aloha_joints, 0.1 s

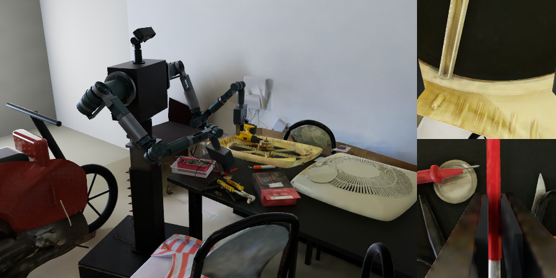R joints -47 89 33 -76 37 75 -4, 469 28 73, 22 36 -91, 85 -53 0, 7. L joints -110 -88 102 -114 -10 133 -17, 431 411 161, 0 -2 -100, 0 -100 2, 80. Camera 979 -1680 897, -32 88 -34, 94 34 0
[-1.917, -1.543, 1.783, -1.992, -0.166, 2.318, -0.304, 1.00, -0.827, 1.555, 0.584, -1.319, 0.647, 1.304, -0.062, 0.08]

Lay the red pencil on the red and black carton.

[-1.917, -1.543, 1.783, -1.992, -0.166, 2.318, -0.304, 1.00, -0.780, 1.541, 0.632, -1.317, 0.655, 1.340, -0.023, 0.00]
